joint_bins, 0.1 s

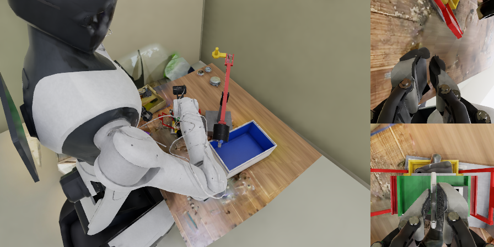R joints -41 -62 18 -104 -45 10 56, 379 57 123, 32 53 -79, 85 -52 0, 6. L joints 4 -29 63 -120 -30 -9 28, 220 155 76, 41 -65 -64, 3 -69 72, 0. Camera -6 -477 919, 35 47 -81, 80 -60 0

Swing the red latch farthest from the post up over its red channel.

128 128 128 128 128 128 129 0 128 128 128 128 128 128 128 0
